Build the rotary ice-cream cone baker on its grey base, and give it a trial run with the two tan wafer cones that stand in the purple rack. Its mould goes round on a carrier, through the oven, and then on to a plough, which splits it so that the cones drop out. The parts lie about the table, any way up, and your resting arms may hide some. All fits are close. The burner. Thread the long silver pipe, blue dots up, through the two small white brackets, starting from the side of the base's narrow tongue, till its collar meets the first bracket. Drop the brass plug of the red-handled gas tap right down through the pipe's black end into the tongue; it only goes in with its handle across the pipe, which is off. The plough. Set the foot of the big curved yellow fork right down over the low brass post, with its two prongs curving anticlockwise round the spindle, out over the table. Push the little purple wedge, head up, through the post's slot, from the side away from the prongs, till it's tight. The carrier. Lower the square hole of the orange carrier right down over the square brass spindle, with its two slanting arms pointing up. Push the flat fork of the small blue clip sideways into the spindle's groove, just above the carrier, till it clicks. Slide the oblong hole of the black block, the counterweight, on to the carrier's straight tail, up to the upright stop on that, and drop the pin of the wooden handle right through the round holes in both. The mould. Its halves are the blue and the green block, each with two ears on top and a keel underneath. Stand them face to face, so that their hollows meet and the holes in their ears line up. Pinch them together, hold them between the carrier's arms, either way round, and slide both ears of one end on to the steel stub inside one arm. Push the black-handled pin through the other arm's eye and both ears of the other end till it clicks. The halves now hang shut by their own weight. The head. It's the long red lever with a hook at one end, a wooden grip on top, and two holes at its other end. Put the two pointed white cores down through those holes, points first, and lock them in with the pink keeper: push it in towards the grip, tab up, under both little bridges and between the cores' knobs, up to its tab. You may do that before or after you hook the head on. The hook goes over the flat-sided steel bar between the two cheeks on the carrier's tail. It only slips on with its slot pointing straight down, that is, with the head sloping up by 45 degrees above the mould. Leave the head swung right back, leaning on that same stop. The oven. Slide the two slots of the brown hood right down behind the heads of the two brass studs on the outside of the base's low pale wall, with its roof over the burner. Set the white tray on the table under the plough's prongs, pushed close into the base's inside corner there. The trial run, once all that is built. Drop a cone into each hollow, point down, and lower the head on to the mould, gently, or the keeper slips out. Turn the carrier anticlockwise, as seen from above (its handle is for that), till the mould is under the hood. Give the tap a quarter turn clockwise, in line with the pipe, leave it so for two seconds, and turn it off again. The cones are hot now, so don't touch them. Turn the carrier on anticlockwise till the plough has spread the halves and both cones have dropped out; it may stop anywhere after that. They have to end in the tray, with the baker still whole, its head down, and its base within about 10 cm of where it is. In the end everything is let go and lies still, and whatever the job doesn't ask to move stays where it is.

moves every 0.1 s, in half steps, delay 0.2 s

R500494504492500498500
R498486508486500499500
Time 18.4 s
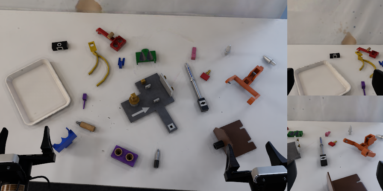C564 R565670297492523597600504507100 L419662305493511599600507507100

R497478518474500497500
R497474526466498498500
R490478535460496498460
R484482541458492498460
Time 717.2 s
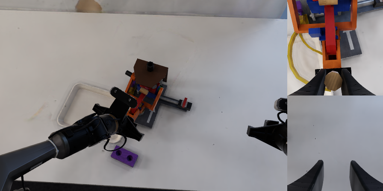C564 R578657306512579560599498483032 L483690322525587542583503444020

L520500491
L516500493
L514500493
L514500493
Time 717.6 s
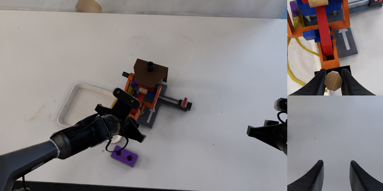C564 R578657306512579560599498483032 L485690322526587542581503442020

L514500493
L514500493
L514500493
L512500495
L506500496
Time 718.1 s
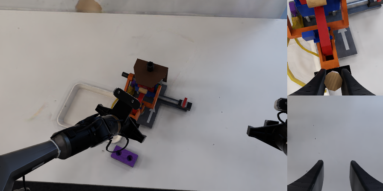C564 R578657306512579560599498483032 L486690321527587541581503441020

hold
hold
hold
R494502508496492498511
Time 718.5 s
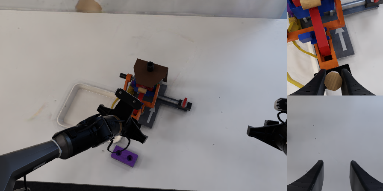C564 R578657306512579560599498483032 L486690321527587541581502441020

R489502517494486496511
R482504529488476495505
R474512537484468493500
R466520542479462491500
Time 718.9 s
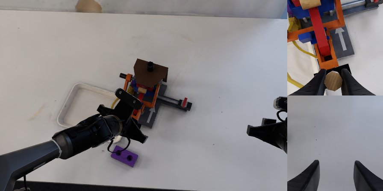C564 R577656308510579560599496489042 L486690321527587541581502441020

R462524542478460491500
R460528544478460491500
R458528542478458491500
R456532542479458491500
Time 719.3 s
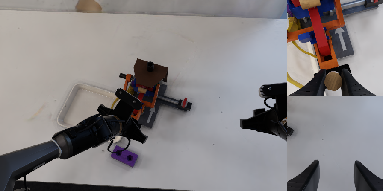C564 R571657316502584554599490511042 L486690321527587541581502441020

R456534540480458493500
R454536538480458493500
R452538537480456493500
R450542535482456493500
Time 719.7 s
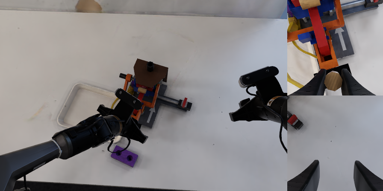C564 R565662325494589545593488535042 L487690321527587541581502441020

R450544533482456495500
R448546533482456495500
R446548531482456495500
R443552527482456495500
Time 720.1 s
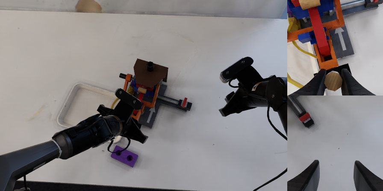C564 R557667332487592536581488558042 L487690321527587541581502441020

R443554525482456497500
R443556521484456497500
R441558519484456499500
R439562515484454499500
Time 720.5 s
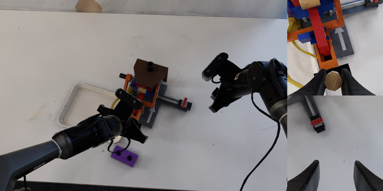C564 R548675338482595526564491576042 L487690321527587541581502441020

R441562513484456499500
R458548504486470499500
R466544498488476499500
R470542496490480501500
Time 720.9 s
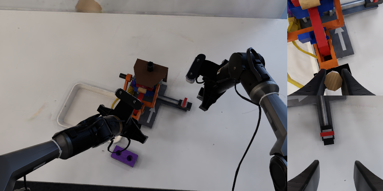C564 R539683342478596516544495590042 L487690321527587541581502441020

R472542497490480501500
R478534495490486501500
R484530497494492500500
R488530495494496500500
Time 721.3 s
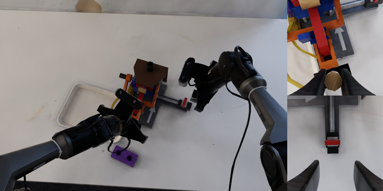C564 R535688342476597511536498593042 L487690321527587541581502441020

R490530495
R492532494
R494528492
R493530490494498500500
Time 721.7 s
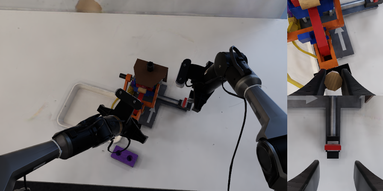C564 R534691343476596511534498594042 L487690321527587541581502441020

R493532490494498500500
R493530488494500498500
R495524488494500498500
R497520488494500500500
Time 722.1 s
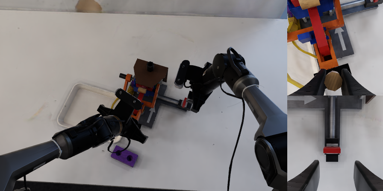C564 R533693344476596511534498594042 L487690321527587541581502441020

R501518488494500498500
R501518488494500498500
R499516488494500500500
R501516488492500498500
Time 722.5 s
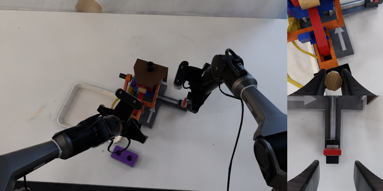C564 R533694343476596511534498594042 L487690321527587541581502441020

R501516488492500498500
R499516488494500500500
R501514488494500500500
R499514488494500498500
R499514488494500498500
R499514488494500498500
R501514490494500498500
R501514488494500498500
R501514488494500498500
R501514490494500498500
R501514488494500498500
R501514488494500498500
R501514490494500498500
R501514490494500498500
R501514488494500498500
R501514488494500498500
R501514490494500498500
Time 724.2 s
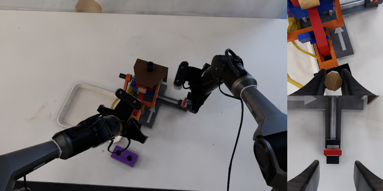C564 R533694343476596511534498594042 L487690321527587541581502441020

R501514490494500498500
R501514488494500498500
R501514488494500498500
R501514490494500498500
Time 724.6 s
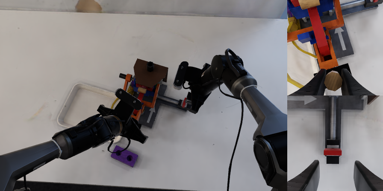C564 R533694343476596511534498594042 L487690321527587541581502441020

R501514490494500498500
R501514488494500498500
R501514490494500498500
R501514490494500498500
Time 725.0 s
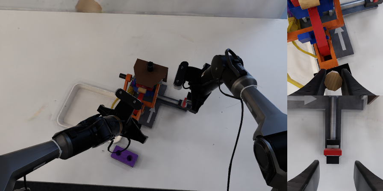C564 R533694343476596511534498594042 L487690321527587541581502441020

R501514488494500498500
R501514488494500498500
R501514490494500498500
R501514488494500498500
R501514488494500498500
R501514490494500498500
R501514490494500498500
R501514488494500498500
R501514488494500498500
R501514490494500498500
R501514488494500498500
R501514488494500498500
R501514488494500498500
R501514490494500498500
R501514488494500498500
R501514490494500500500
R497532488492500498500
R493548486490500499500
R493546488492502498500
R491544490492502500500
R490540493
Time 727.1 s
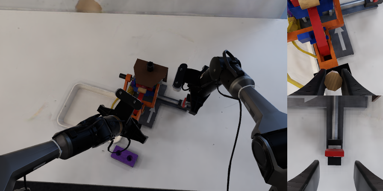C564 R532698342477597508533500594042 L487690321527587541581502441020

R490540493
R494532492
R494528492
R494526492
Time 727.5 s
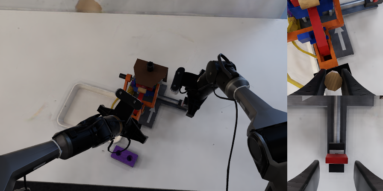C564 R531703342476597508534501594042 L487690321527587541581502441020

R494526492
R496526492
R496524492
R496520492496498500495
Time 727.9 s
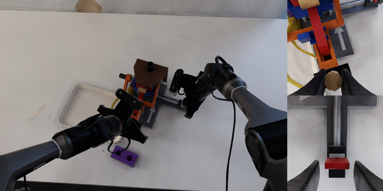C564 R530706343476597508535501594042 L487690321527587541581502441020

R498514492496498500495
R498512492496498500492
R499510490496500500492
R499510490496500500492
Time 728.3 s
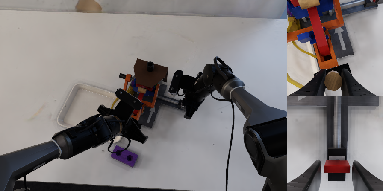C564 R530707343476597508534501594035 L487690321527587541581502441020

R500510492496500500492
R498510492496500500492
R500510492496500500495
R500510492496500500495
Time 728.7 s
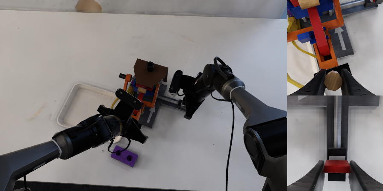C564 R530707343476597508534501594029 L487690321527587541581502441020

R500510492496508500506
R498510492496516500500
R500510492496528500500
R500512492496538500500
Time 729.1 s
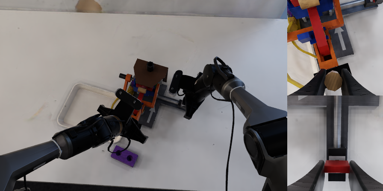C564 R530707343476597508537501593029 L487690321527587541581502441020

R500512492496542500500
R500512492496544500500
R500512492498544500500
R500512492498544500500
